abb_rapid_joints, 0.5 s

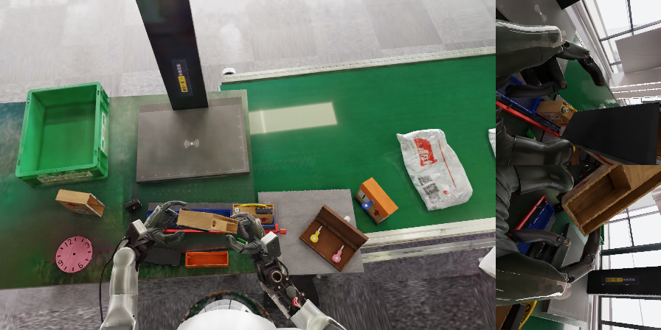R joints -14 2 41 -87 -16 -17 -24, 362 9 276, 9 94 33, 96 -17 21, 39, tips 23 109 120, 23 157 123, 2 108 56, -15 114 66, -36 110 60. L joints -17 4 -1 -83 6 -44 -20, 387 163 275, -18 -97 13, -94 13 -30, 69, tips 22 -102 130, 23 -183 126, 2 -109 60, -15 -115 69, -37 -114 64. Camera 73 -34 1300, 43 -1 -90, -3 -100 -1
T_ROB_R: MoveAbsJ [-14.3,2.3,40.8,-86.8,-15.6,-17.2,-23.8], vmax, fine, tool0;
T_ROB_R: g_MoveTo 39.2;
T_ROB_R: Set_thumb [22.7,109.3,120.1];
T_ROB_R: Set_index [23.0,157.0,123.4];
T_ROB_R: Set_middle [1.8,107.6,56.2];
T_ROB_R: Set_ring [-14.9,114.3,65.7];
T_ROB_R: Set_little [-36.0,109.9,60.4];
T_ROB_L: MoveAbsJ [-16.7,4.5,-0.6,-83.2,5.6,-43.6,-20.4], vmax, fine, tool0;
T_ROB_L: g_MoveTo 68.6;
T_ROB_L: Set_thumb [21.9,-101.6,129.6];
T_ROB_L: Set_index [22.6,-182.5,125.9];
T_ROB_L: Set_middle [1.7,-109.1,60.2];
T_ROB_L: Set_ring [-14.8,-114.9,68.7];
T_ROB_L: Set_little [-36.9,-114.3,64.4];

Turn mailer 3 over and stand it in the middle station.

T_ROB_R: g_MoveTo 0.0;
T_ROB_R: Set_thumb [22.7,109.2,120.1];
T_ROB_R: Set_index [23.0,156.8,123.4];
T_ROB_L: MoveAbsJ [-15.3,8.1,0.1,-91.6,-1.2,-39.9,-17.8], vmax, fine, tool0;
T_ROB_L: g_MoveTo 66.8;
T_ROB_L: Set_thumb [21.8,-102.2,129.4];
T_ROB_L: Set_index [22.6,-183.1,125.8];
T_ROB_L: Set_middle [1.7,-109.1,60.1];
